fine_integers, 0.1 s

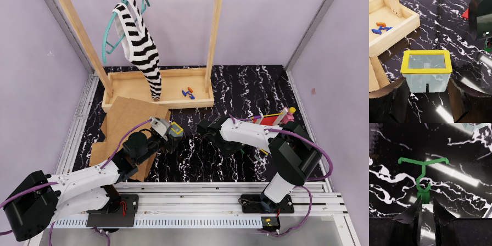R 215 -180 53, 23 -54 -81, -91 -42 2, 16. L 245 56 158, 69 -70 -16, -71 -70 0, 54. Camera -118 7 853, 51 2 -86, 0 -100 -2
21471,-18014,5271,22764,-14472,7134,1648,24544,5640,15783,19126,-7994,16311,5435

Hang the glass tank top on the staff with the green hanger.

21681,-17719,6355,22908,-14679,7159,0,24569,5637,15795,19117,-8002,16324,1391
